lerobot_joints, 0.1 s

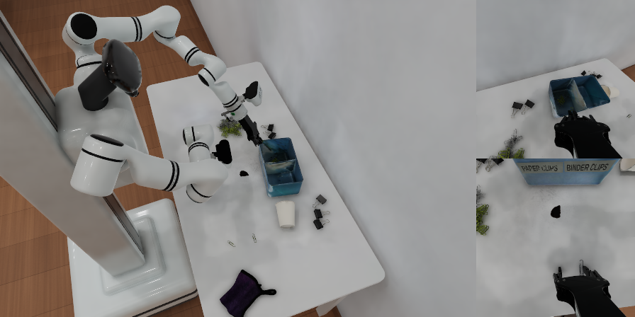R joints 55 113 -149 -80 51 74 92, 226 -43 15, 1 5 -100, -12 -99 -5, 62. L joints -68 -92 151 71 -58 -39 -50, 467 10 130, 42 -34 -84, -42 -89 15, 6. Camera 129 -678 1088, 20 54 -82, 94 -34 0
{"right_j1.pos": 55.4, "right_j2.pos": 112.8, "right_j3.pos": -149.2, "right_j4.pos": -80.2, "right_j5.pos": 50.5, "right_j6.pos": 73.9, "right_j7.pos": 92.2, "right_grip.pos": 100, "left_j1.pos": -67.5, "left_j2.pos": -92.3, "left_j3.pos": 150.6, "left_j4.pos": 70.6, "left_j5.pos": -58.2, "left_j6.pos": -39.4, "left_j7.pos": -50.2, "left_grip.pos": 9}

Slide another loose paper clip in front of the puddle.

{"right_j1.pos": 58.4, "right_j2.pos": 116.0, "right_j3.pos": -147.7, "right_j4.pos": -76.0, "right_j5.pos": 51.3, "right_j6.pos": 74.1, "right_j7.pos": 92.1, "right_grip.pos": 100, "left_j1.pos": -69.1, "left_j2.pos": -97.6, "left_j3.pos": 150.7, "left_j4.pos": 60.5, "left_j5.pos": -58.5, "left_j6.pos": -35.0, "left_j7.pos": -46.4, "left_grip.pos": 0}
